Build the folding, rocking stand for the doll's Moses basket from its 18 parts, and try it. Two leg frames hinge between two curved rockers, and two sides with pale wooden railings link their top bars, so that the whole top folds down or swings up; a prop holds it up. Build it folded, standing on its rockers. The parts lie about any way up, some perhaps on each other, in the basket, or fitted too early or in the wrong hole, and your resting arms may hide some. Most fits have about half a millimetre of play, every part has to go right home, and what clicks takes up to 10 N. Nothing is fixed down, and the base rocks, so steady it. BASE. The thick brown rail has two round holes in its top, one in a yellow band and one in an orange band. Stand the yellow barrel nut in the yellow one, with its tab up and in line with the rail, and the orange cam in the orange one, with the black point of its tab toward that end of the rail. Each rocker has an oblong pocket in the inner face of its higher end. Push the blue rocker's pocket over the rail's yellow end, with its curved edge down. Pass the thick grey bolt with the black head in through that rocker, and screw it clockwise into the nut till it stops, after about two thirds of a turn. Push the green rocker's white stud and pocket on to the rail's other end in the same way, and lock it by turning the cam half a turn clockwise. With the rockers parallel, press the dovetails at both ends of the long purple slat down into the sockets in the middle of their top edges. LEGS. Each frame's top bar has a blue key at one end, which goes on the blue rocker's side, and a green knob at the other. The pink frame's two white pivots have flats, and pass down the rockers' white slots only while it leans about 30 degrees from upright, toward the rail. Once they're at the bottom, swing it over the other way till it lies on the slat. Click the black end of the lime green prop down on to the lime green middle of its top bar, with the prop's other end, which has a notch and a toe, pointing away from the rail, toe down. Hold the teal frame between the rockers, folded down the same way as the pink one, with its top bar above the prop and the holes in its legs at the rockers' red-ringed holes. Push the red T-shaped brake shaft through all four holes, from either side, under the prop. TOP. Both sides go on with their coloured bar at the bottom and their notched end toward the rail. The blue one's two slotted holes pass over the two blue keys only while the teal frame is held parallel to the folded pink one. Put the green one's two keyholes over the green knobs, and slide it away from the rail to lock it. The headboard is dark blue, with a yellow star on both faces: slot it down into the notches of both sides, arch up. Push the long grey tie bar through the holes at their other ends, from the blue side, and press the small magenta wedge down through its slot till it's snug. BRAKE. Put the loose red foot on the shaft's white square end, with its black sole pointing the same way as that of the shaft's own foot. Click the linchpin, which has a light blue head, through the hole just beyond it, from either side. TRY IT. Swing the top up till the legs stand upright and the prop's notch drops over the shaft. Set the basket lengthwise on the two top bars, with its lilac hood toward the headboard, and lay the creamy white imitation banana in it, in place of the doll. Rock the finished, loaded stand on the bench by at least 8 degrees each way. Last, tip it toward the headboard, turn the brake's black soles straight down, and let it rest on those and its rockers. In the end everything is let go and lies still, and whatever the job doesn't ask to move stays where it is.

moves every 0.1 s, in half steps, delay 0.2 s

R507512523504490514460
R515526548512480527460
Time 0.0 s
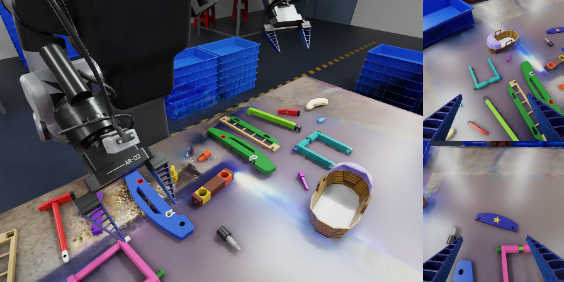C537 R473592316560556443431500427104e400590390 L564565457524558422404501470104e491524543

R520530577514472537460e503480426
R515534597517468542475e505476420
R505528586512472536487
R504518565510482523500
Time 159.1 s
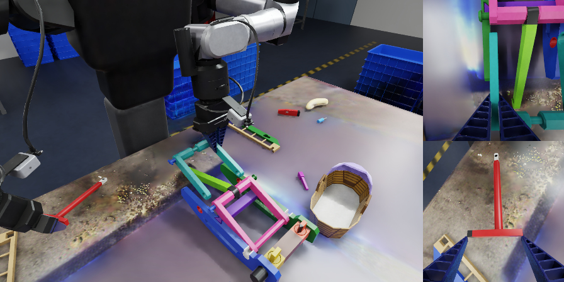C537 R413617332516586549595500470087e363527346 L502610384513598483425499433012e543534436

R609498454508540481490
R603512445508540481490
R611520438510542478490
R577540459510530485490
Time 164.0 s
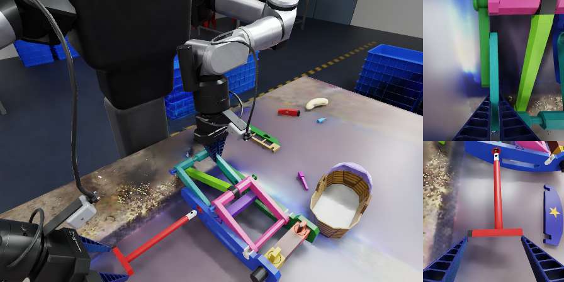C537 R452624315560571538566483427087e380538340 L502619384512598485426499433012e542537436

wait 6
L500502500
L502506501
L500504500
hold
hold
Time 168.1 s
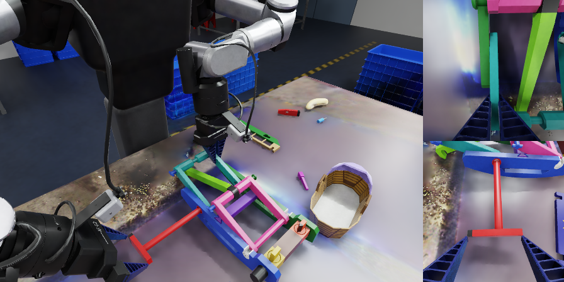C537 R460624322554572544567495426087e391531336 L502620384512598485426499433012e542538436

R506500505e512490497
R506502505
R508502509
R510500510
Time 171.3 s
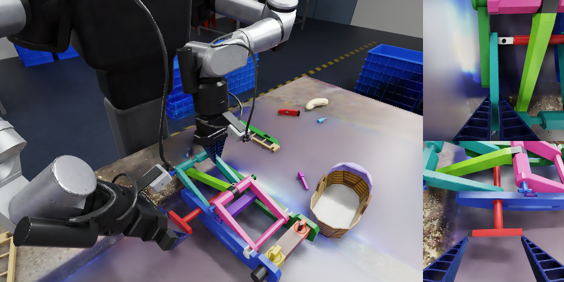C537 R478624338554572544567495426087e402523334 L502620384512598485426499433012e542538436

R510500510
R507500508
R505500507
R507500508
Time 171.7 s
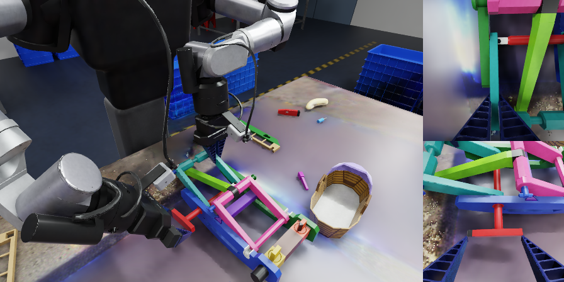C537 R480624340554572544567495426087e403523334 L502620384512598485426499433012e542538436

R510500510
R505500507
R505500507
R507502508
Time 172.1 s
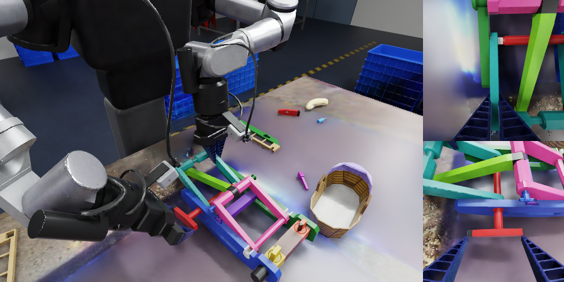C537 R481624341554572544567495426087e404522334 L502620384512598485426499433012e542538436

R510500510
R505500507
R505500507
R508500509
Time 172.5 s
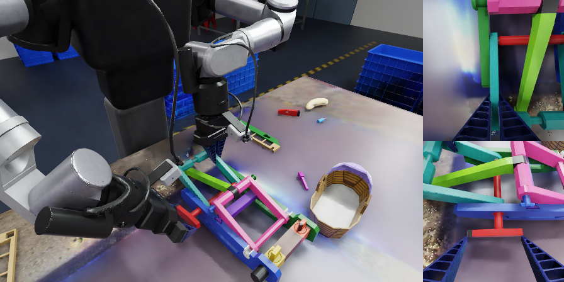C537 R482624342554572544567495426087e405522334 L502620384512598485426499433012e542538436

R510500510
R505500507
R507500508
R508500509
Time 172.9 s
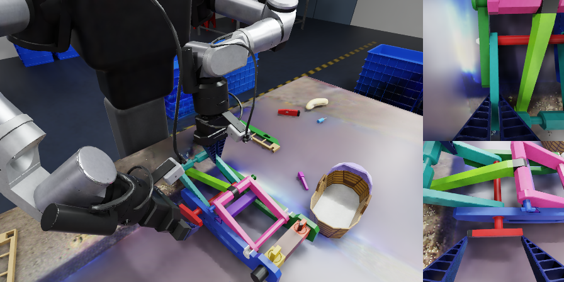C537 R484624343554572544567495426087e407522334 L502620384512598485426499433012e542538436

R510500510
R505500507
R505500507
R508500509
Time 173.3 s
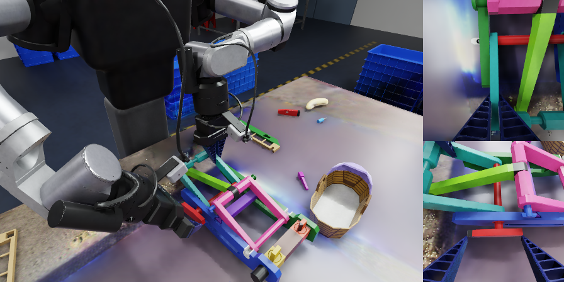C537 R485625345554572544567495426087e408521334 L502620384512598485426499433012e542538436

R510500510
R507500508
R505500507
R507500508
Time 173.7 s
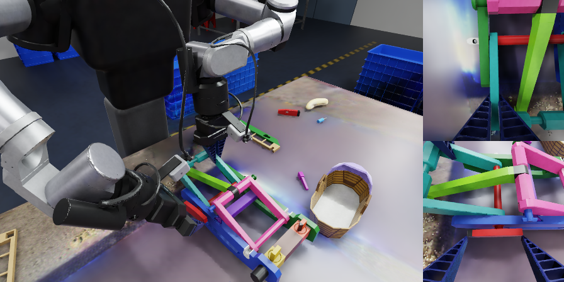C537 R487625346554572544567495426087e409521335 L502620384512598485426499433012e542538436

R508500509
R507500508
R505498507
R502498504
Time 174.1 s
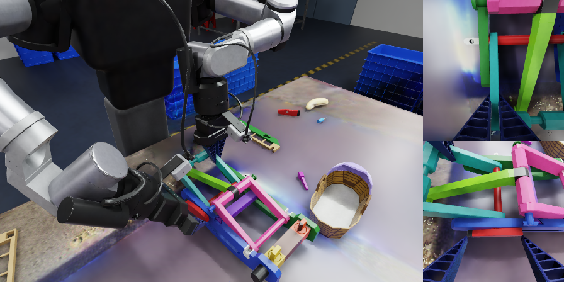C537 R487625347554571544567495426087e409522335 L502620384512598485426499433012e542538436

R502498504
R502498504
R502498504
R502498504
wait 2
R502498504500500500516
R502498504500500500516
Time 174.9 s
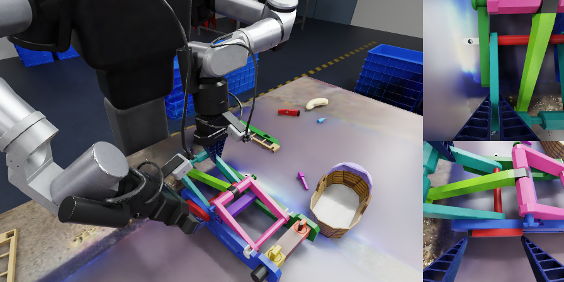C537 R488625347554571544567494426087e409522335 L502620384512598485426499433012e542538436

R500498503500500500514
R501500493
R501500496
R501500496
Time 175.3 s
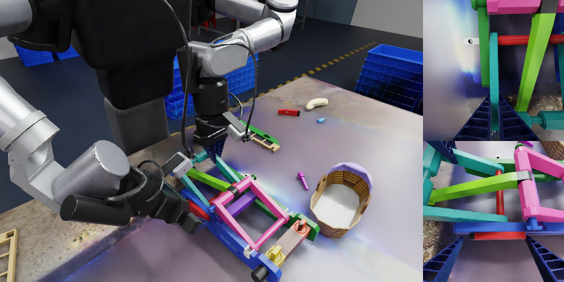C537 R488625348554571545568495427102e409521335 L502620384512598485426499433012e542538436

hold
R489486488
R476472478
R473470479500500500500
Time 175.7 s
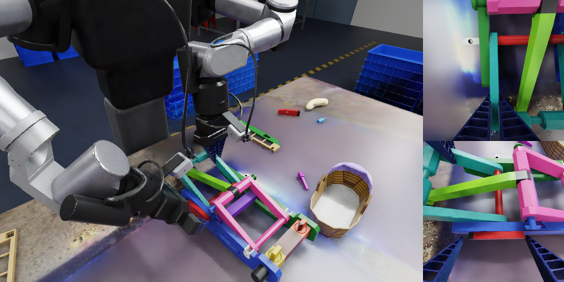C537 R487624347555571545567494426102e408521335 L502620384512598485426499433012e542538436

R478472485
R464488487493490497460
R450504486484480495460
R415518478473466496460
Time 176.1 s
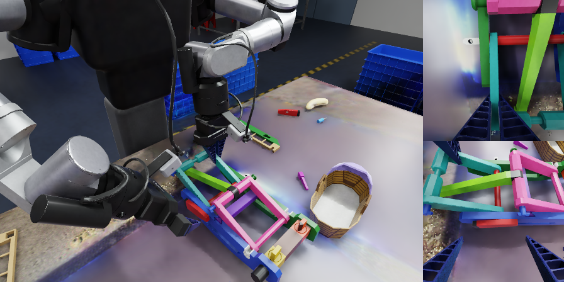C537 R482618342555571544569491429089e402517334 L502620384512598485426499433012e542538436

R389522470465456495464
R377522465461454497476e417500510
R375522467462454500490e415500516
R382514465464456500500
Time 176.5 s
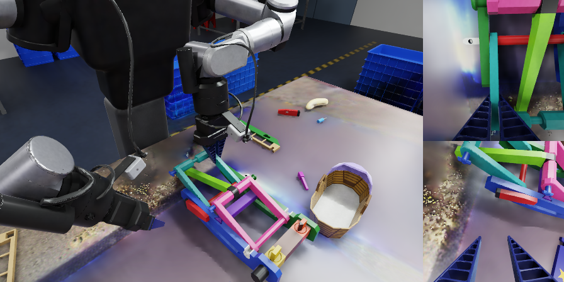C537 R460623336544581540587474457036e391515336 L502620384512598485426499433012e542538436

R379514462463454504500
R375512458464456510500
R376508457466458511500e435486530
R377502455466458514500e435488533
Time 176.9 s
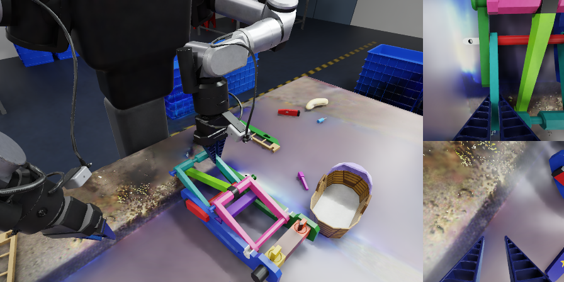C537 R438625328532590531595469492035e378513339 L502620384512598485426499433012e542538436

R379498456467460515500
R383490455469460519500
R380486455470462522500
R407486466478470518500
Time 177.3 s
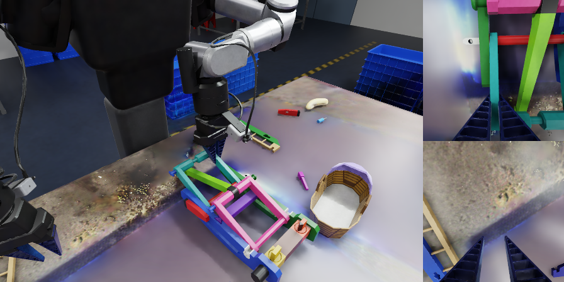C537 R413625318514598513594482529035e366509345 L502620384512598485426499433012e542538436

R432488476486480514500
R468494489492490507500
R488498498
R499502504
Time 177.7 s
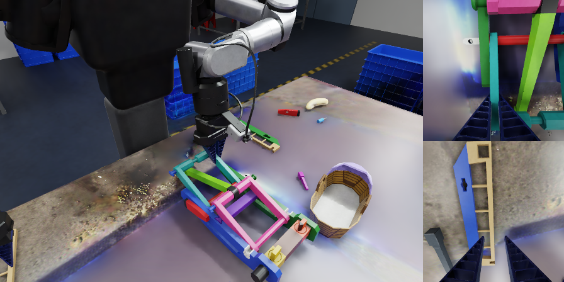C537 R395623310501600500588499548035e360506350 L502620384512598485426499433012e542538436

hold
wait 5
R500532500
R500564500
R495564503
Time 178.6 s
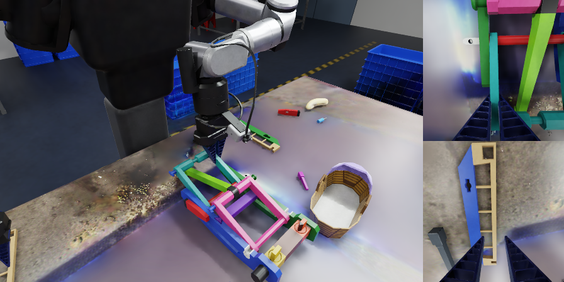C537 R395625310502600499588499548035e361506350 L502620384512598485426499433012e542538436

R494546501
R497528497
R498516499e496522499
R498506499500500503466e492516504
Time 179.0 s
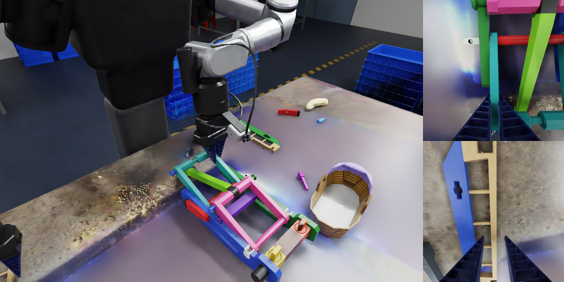C537 R395635311501600499588499548035e364511346 L502620384512598485426499433012e542538436

R501500498500500500466
R503500500500500500480
R501500498500500500492
R501500498500500500492
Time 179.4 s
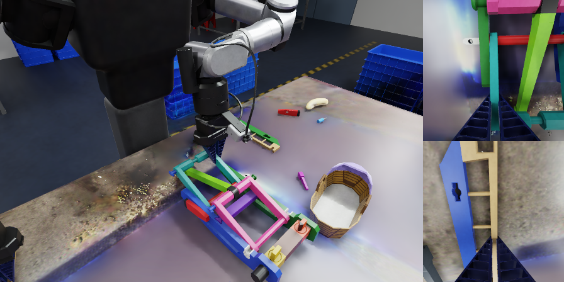C537 R394635311501600499588500548009e364513346 L502620384512598485426499433012e542538436

R503500500500500500492
hold
hold
hold
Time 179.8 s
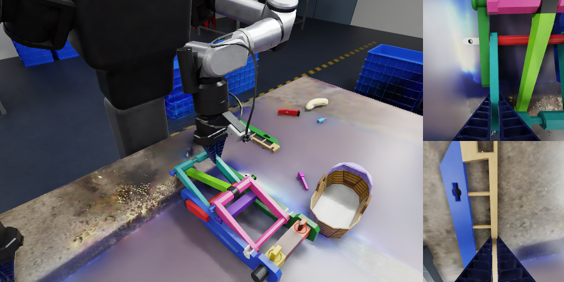C537 R394635311500600499588500548009e363512346 L502620384512598485426499433012e542538436

hold
R500478500
R499458502
R520440501506496499492
R540436504512494497492
R586448515523490490492
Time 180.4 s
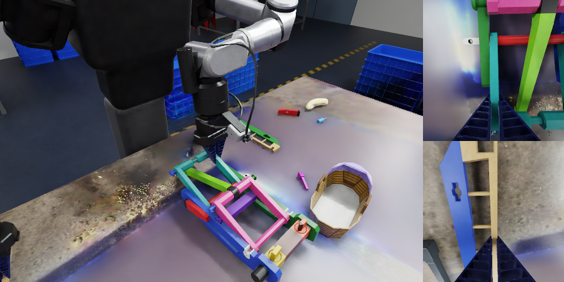C537 R394630311500600501587500549009e363511347 L502620384512598485426499433012e542538436

R608466528531488487492
R626480545533488481492
R618486548532490479492
R613488560533492475492
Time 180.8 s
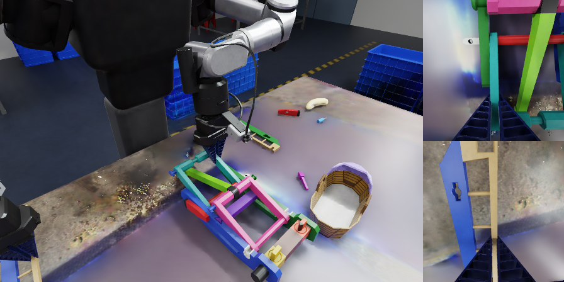C537 R416621319508597523582480554009e369513343 L502620384512598485426499433012e542538436

R612486562534494471492e532552482
R607482565535496469492e528558487
R610476565536498465492
R608470564537498460492
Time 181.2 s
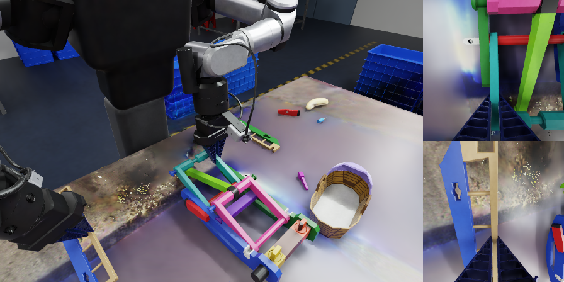C537 R437618331522587545573455551009e377521339 L502620384512598485426499433012e542538436

R605466564537500458492
R599460556536504452492
R595456551536506449492
R582458535534512451492
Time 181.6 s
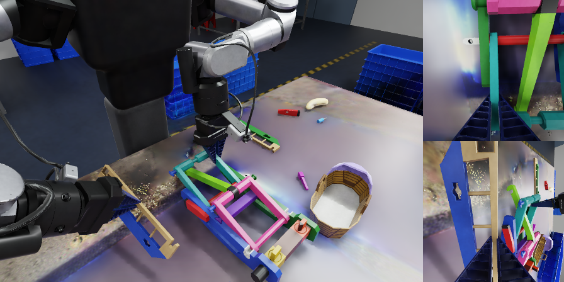C537 R460611345544561566553423535009e383533338 L502620384512598485426499433012e542538436

R574458526534514448492
R555476511530518447492e526606541
R544490502527520450492e540616555
R523512493518516468492
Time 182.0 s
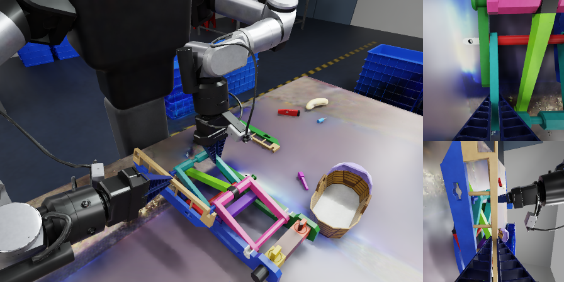C537 R477602353565522572520403511009e388549342 L502620384512598485426499433012e542538436

R510524490508510486492
R502518491503504497492
R502504494
R501498496
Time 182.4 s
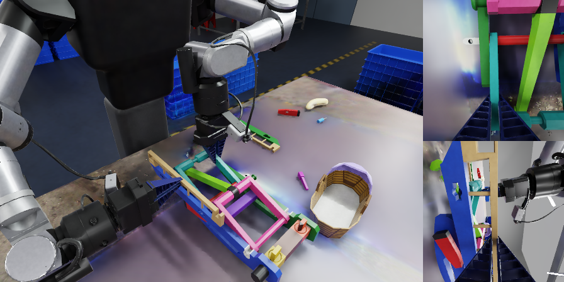C537 R481604353573500568501400499009e396564349 L502620384512598485426499433012e542538436

hold
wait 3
R504500501499502502492
R510500503
R509498508
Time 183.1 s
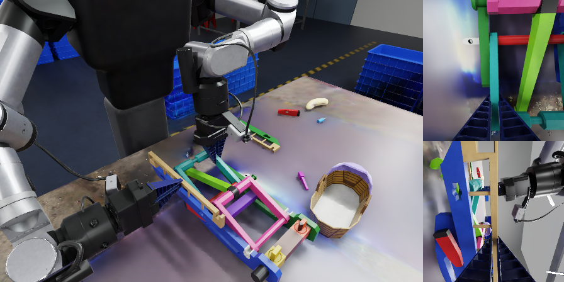C537 R482604352574501567501400500009e397565349 L502620384512598485426499433012e542538436

R508498506
R503500505
Re494508508
Re495508506
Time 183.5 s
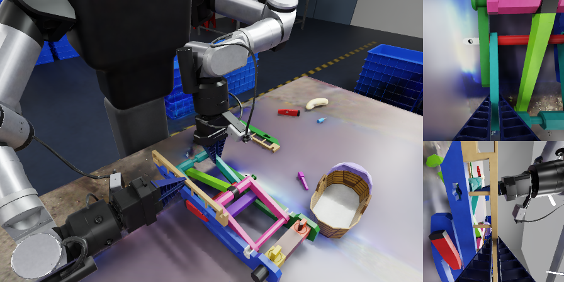C537 R483604354574501567501400500009e396565349 L502620384512598485426499433012e542538436

R501496498
hold
hold
hold
